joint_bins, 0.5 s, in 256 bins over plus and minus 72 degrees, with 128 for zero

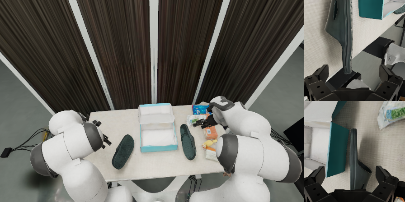R joints -8 7 -9 -132 44 121 -102, 496 -281 189, 7 59 -80, 20 -80 -57, 85. L joints 17 14 15 -128 -26 93 15, 348 359 168, -34 -69 -64, -6 -67 74, 85. Camera -57 22 1117, 65 3 -76, 3 -100 -2

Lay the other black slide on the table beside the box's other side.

128 128 128 128 128 128 128 255 128 128 128 128 128 128 128 255
